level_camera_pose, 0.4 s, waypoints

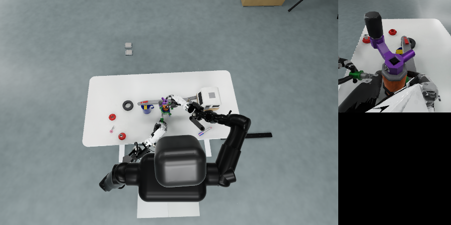R -10 1010 440, -87 50 -5, -5 0 100, 39, tips -17 114 200, -17 170 214, -29 117 165, -49 121 160, -70 124 156. L -34 1070 332, 17 33 93, 91 -41 -2, 18, tips 20 110 206, 22 159 209, 30 114 158, 51 119 153, 72 125 149. Camera 1207, 1 94 35, 100 -1 0
R498752360413550495495500600039t500500500i500500500m500500500r500500500l500500500 L491768333517533593591459498018t500500500i500500500m500500500r500500500l500500500

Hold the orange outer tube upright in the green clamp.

R498752360413550495495500600000t500499500 L495767334514532594591458501000
